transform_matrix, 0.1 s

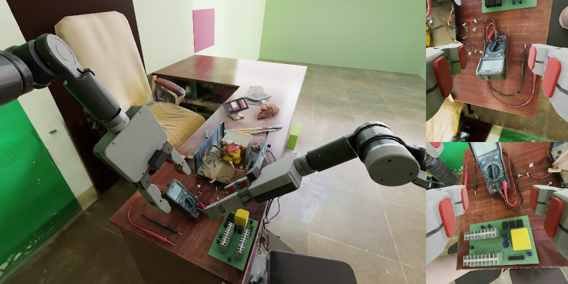R 480 -21 107, 20 68 -70, 82 -51 -26, 106. L 484 114 157, 18 -31 -93, -86 40 -30, 106. Base. Camera 73 2 617, 82 0 -58, 0 -100 0
right matrix: 0.534 0.822 0.197 0.480 0.528 -0.506 0.681 -0.021 0.660 -0.260 -0.705 0.107; gripper: 0.106
left matrix: -0.471 -0.863 0.181 0.484 -0.860 0.404 -0.312 0.114 0.196 -0.302 -0.933 0.157; gripper: 0.106
base: 0.000 0.000 0.000

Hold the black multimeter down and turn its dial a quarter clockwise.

right matrix: 0.533 0.823 0.197 0.480 0.529 -0.506 0.681 -0.021 0.660 -0.259 -0.705 0.107
base: 0.001 0.010 -0.010
